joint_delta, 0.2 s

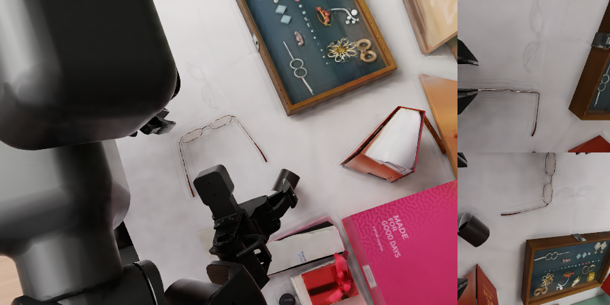R joints 26 -57 32 -146 28 37 36, 246 -113 175, 36 50 -79, 91 0 41, 107. L joints 61 22 -25 -129 38 13 33, 118 94 75, 56 -17 -81, 20 -92 34, 26. Camera 155 -214 1190, 6 18 -98, 95 -31 0

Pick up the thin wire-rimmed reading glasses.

L498503498501501498501501
